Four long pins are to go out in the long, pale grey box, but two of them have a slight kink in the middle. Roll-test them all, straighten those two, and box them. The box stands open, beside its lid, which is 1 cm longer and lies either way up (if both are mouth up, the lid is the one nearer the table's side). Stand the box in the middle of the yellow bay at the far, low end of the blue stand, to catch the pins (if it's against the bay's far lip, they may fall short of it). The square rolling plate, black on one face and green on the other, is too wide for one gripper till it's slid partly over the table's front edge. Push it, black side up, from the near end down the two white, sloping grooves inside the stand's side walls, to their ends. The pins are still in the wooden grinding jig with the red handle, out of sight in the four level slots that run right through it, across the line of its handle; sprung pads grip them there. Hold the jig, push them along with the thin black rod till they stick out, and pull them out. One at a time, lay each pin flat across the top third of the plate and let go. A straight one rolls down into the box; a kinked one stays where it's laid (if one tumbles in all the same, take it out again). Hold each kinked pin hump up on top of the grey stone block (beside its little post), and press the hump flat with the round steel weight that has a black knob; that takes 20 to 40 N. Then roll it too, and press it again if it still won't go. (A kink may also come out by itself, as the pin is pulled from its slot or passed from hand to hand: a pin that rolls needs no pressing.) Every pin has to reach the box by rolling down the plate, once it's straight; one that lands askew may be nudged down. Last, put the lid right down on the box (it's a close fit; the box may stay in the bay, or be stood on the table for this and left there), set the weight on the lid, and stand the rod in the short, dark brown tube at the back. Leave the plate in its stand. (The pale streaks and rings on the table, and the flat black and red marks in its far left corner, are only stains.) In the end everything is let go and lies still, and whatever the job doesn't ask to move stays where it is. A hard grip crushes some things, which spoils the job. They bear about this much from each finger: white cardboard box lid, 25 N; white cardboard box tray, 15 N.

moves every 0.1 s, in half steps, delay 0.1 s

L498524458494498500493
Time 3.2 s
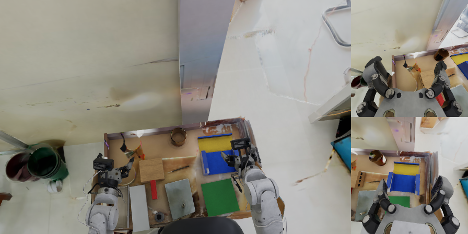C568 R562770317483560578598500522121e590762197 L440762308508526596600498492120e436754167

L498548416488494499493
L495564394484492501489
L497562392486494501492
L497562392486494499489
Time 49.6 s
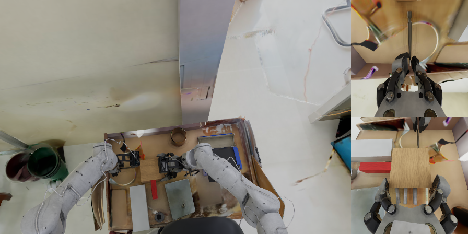C568 R477811301416553487485499599111e575742254 L432814303505600500514500401005e402712239

L546500508e521492525
L552498510e525492527
L550498510
L556500509
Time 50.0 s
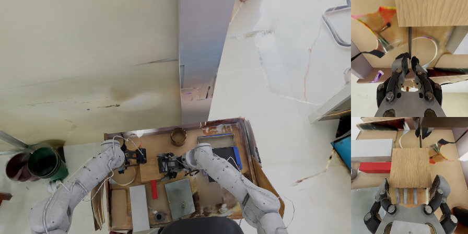C568 R477811301416553487485499599111e575742254 L440814306504600501515500401005e406712243

L546500504
L536500504
L484500497
L442498491
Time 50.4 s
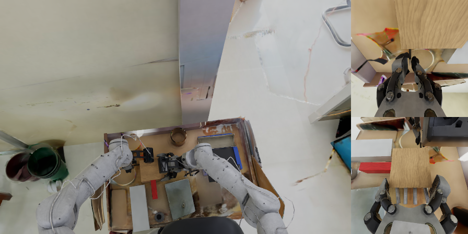C568 R477811301416553487485499599111e575742254 L447814306505600501514500401005e409712245

L413500486
L415500484
L450502488
L484502493e496490500
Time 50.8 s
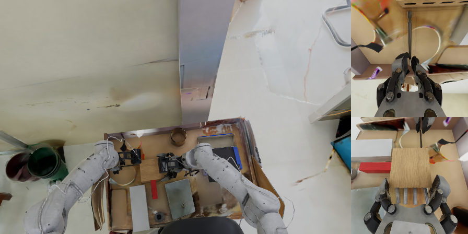C568 R477811301416553487485499599111e575742254 L432814305505600501514500401005e403710241

L504502496e504492506
hold
hold
hold
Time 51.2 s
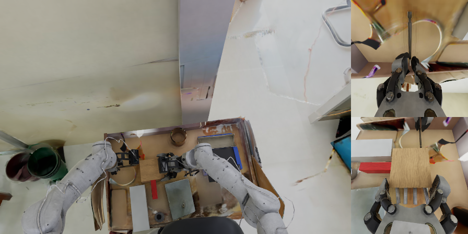C568 R477811301416553487485499599111e575742254 L431814304505600501514500401005e402709240

hold
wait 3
R500500500500500500514 L500454502500502500495
R500500500500500500509 L502408502500504502495
R500500500500500500507 L529402519504522508495
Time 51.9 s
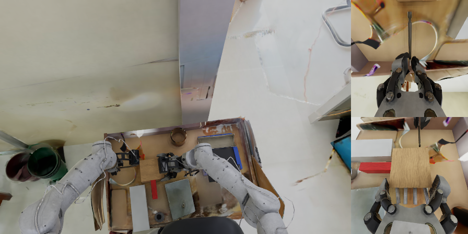C568 R477811301416553487484499599114e575742254 L431809303504600500514499401005e402707241

R502504500 L559420527505540514495
R538474506e551480512 L589440530505552518495
R574442511e594468512 L597452532507558522495
R603440519 L603460535509560522495e573464559
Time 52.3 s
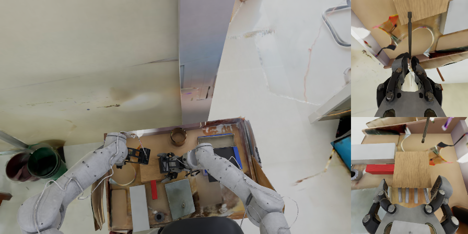C568 R480806301415552487485500599118e581740255 L444794309493600503485502401005e406699246

R604444511 L600462537509560522495e587438564
R606452507502500490494 L592462546515562527495
R610458511505500484494 L586466556521562527495
R610462513507500468476e580428502 L587476560525560525495e591460532
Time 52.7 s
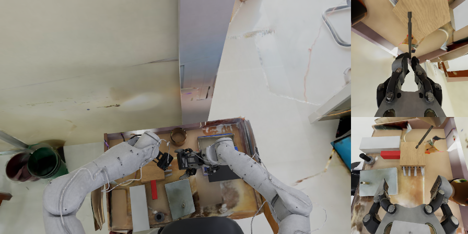C568 R501796302418556487484500599115e600733254 L465786317482597518443505418005e423690258

R616468513508502454479e570416507 L585482566529558523495e585474524
R616468513510498448466 L581488572533558522495
R616470513510500446476 L579494576537558520495
R613468515510500448465 L579498576537556518495
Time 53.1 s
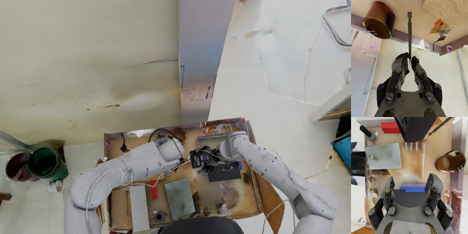C568 R524790304440580490484501599080e613719254 L484783331481585549412508453005e440686262

R614468513510500448477 L577498576537556518495e578494504
R613468515510500446466 L575498575537556520495e578502502
R614468513510500446477 L572492581541558522495
R566478511507500470486 L540498548523532513495
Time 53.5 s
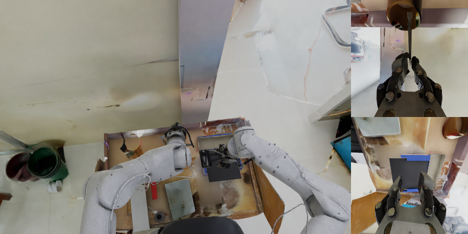C568 R547784306475597496484500599038e618708255 L502781347499566575400504496005e454686263

R520492505502500492500 L504508510504506504495
R506502500 L496504502
R506502500
R504502500
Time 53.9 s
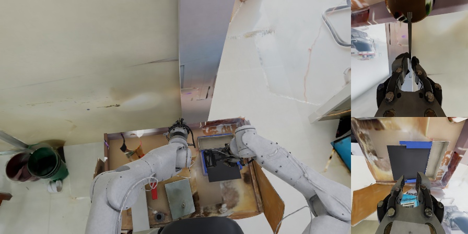C568 R552782307483598497484500599030e619705255 L505781351504561579400500505005e458689263

R504502500
R506502500
R506502500
R504502500
R504502500
R504502500
R506502500
R506502500
R504500502
hold
R504500502 L500548498
R504500500 L500598498
R504500500 L498604492
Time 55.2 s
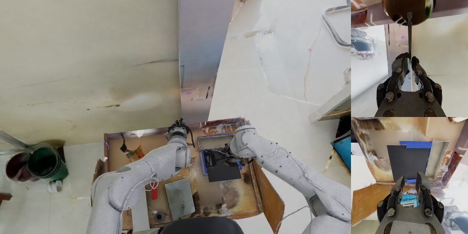C568 R552782307483598497484500599030e619705255 L505787352504561579400500505005e459693262

L498578494
L500534502500500502514
L500512498500500502511e496518496
L502498500502500500508e492506500
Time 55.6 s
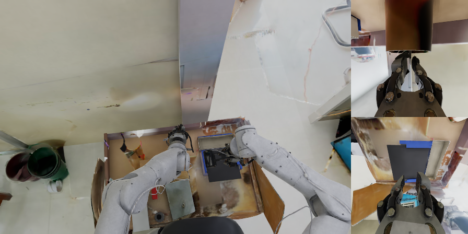C568 R552782307483599497484500599030e619705255 L505800351504561579400499505011e462705260

hold
hold
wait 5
L496466466498500500500
L491432434494498500500
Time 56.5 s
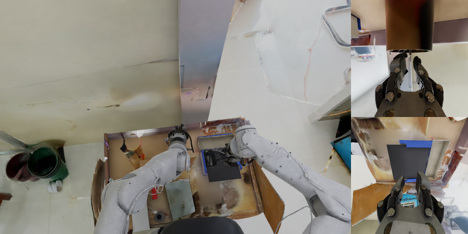C568 R552782307483599498484500599030e619705255 L504799349503561579400500504015e460703260

L486416421486496499521
L480422417478492499520
L470442409476492499522
Re500484504 L466456404480492499512
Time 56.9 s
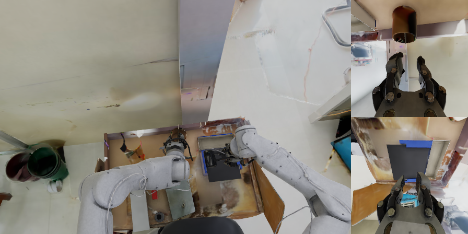C568 R552782307483599498484500599030e619705255 L500786332499571570400500499036e448687263

Re500482504 L461484396482492499507
L463502396484494497500e468460491
R458510500500500496500 L459514394484494497500e480464491
R418522498500500492500 L454512400486494501500
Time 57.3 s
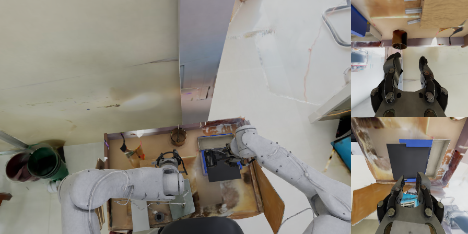C568 R552782307484599498485500599030e617703256 L492785310496580560400501492045e438679262

R394526495500498492494 L455516396486494501500
R398530493500498490494 L457518394486494499500
R400530494500498490493 L457532396484494499500e486496495
R400528494500500490500 L458546400486494499500e498506500
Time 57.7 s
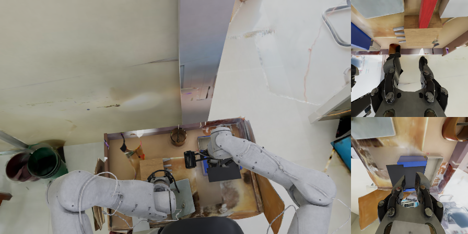C568 R533787307491600499485499599024e602706265 L483788289493586551401500487045e432678260

R400530496500500490495 L465568428492498502500
R400532496500498490500e387506527 L473596443
R404542496500498492500e387510517 L481566467
R410548504502500494500 L491524486
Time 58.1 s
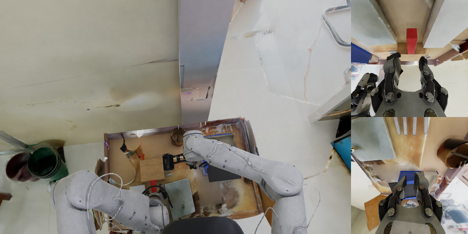C568 R513793306498600500486500599019e581709271 L477802276493588547401500485045e433684261

R418562502 L500500504
R422572500 L500500506
R456546498 L500500504
R486516495
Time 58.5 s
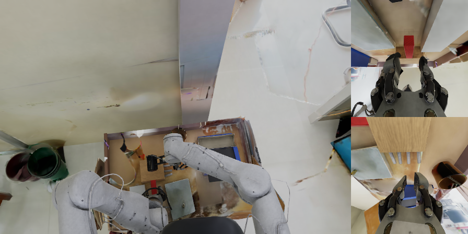C568 R497804307499600501486499599019e562714270 L476803275492588546401499485045e433686261

hold
hold
hold
R496504498
R492504496
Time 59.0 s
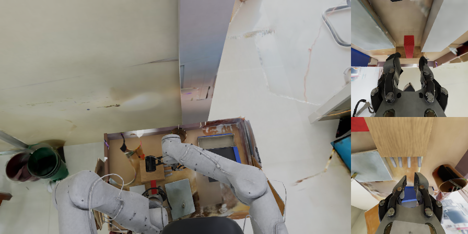C568 R496805307500600501486499599019e559715269 L476803275492588547401499485045e433687261

R476520491498498498500 L501522514
R466538490 L501544524500502498500
R474544491 L495544520
R492540494 L491534514
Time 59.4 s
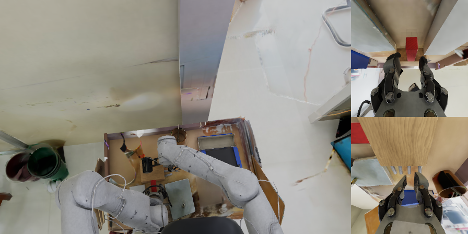C568 R492810306500600500485500599019e554717267 L477808278494588547401501486045e434689261

R502524498500498500481 L496518508500500500460
R500510496500498500481 L498506502500498500460
R498502498500500500492 L498502498500498500469
R498500498500500500492 L498502498500500500475
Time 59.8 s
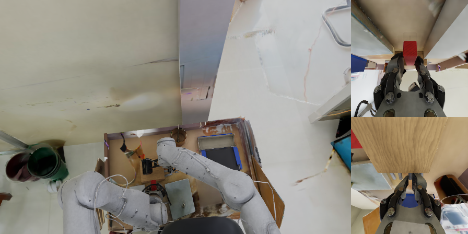C568 R492814306501600500485500599008e551719266 L476811280494588547401501486026e435691261

R498502498500500500492 L498502498500500500475
L500502498500500500475
R518500501
R538500504
R554502508
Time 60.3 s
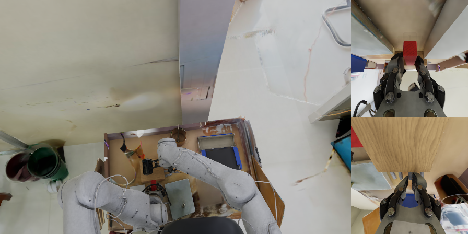C568 R493814306500600500485500599009e554719266 L476811280494588548401501486026e435691261

R558502511
R558500509
R562498509
R540494508
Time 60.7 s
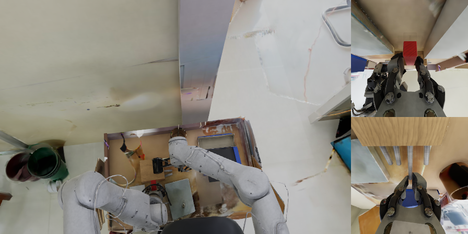C568 R505814308501600500485500599009e564718269 L477811280494588548401501486026e435691261

R518492505
R512454499e538486506
R524416499e558468511
R538408500
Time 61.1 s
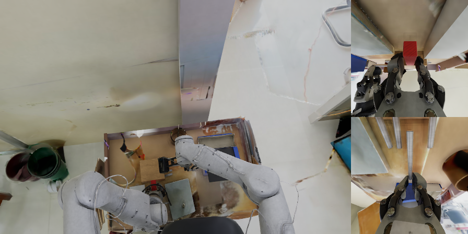C568 R511809308502600499485501599009e573716270 L477811280494588548401501486026e435691261

R554420494500500502492
R583454488494500500492
R599478484494502502492
R611492481492502500492
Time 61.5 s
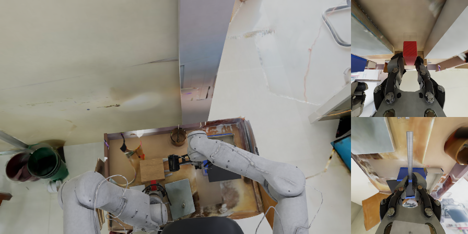C568 R525796306501600497485503599009e588709270 L476811280494588548401501486026e435691261

R611494477492502500492e585472474
R609496479492502500492e579470470
R611496481492502498492
R607498479492502498492
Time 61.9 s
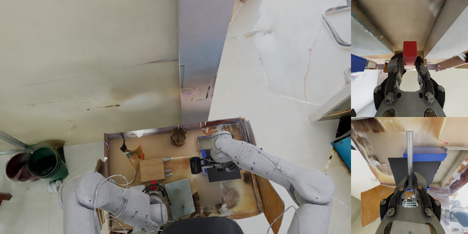C568 R547795301501600491486509599009e606705264 L476811280494588548401501486026e435692261

R603502479492502500492
R573514487
R542524496
R514518495
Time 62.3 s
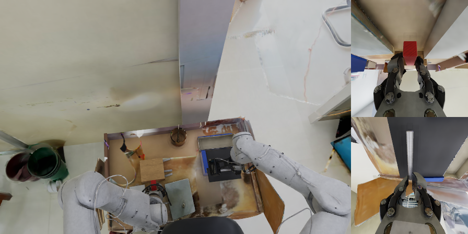C568 R565796298502599487487513598009e616703257 L476811280494588548401501486026e435692261

R506508496
Re496492504
hold
hold
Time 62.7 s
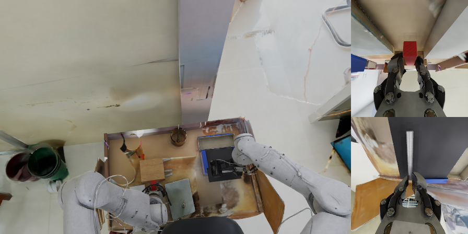C568 R566798297502599486487514598009e617703257 L476811280494588548401501486026e435692261

hold
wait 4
R494510498500498498492
R488520495
R490520494
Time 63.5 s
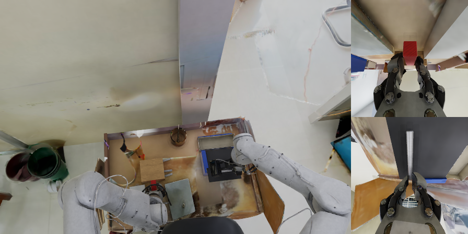C568 R565799298502599487487513598009e616703257 L476811280494588548401501486026e435692261

R498518494
R502510498
R500504498
R500488500500500498516
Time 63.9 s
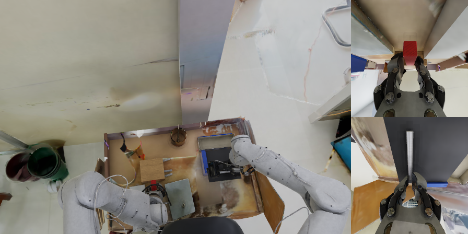C568 R565801297502599487487513598009e615704258 L476811280494588548401501486026e435692261

R500474502500498498516
R500462506502498500512
R502456506
R502472504e502476502
